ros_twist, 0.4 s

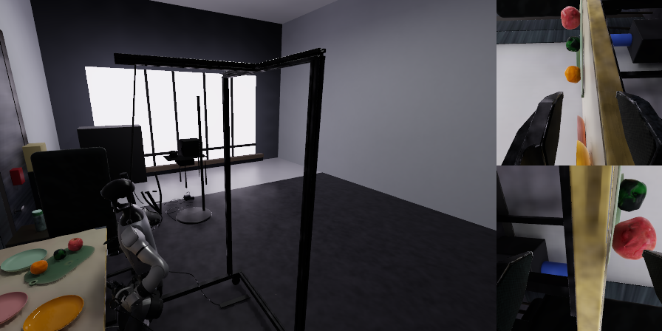R 146 -301 -12, 97 10 -23, 23 0 97, 82. L 108 82 10, 45 -89 -2, 0 2 -100, 40. Camera -40 1221 850, -42 -87 -26, -90 44 0

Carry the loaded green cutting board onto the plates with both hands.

right_twist: {linear: {x: 0.001, y: -0.004, z: -0.002}, angular: {x: -0.01, y: -0.01, z: 0.00}}
right_gripper: {position: 0.082}
left_twist: {linear: {x: 0.001, y: -0.003, z: -0.001}, angular: {x: -0.03, y: 0.00, z: -0.02}}
left_gripper: {position: 0.039}
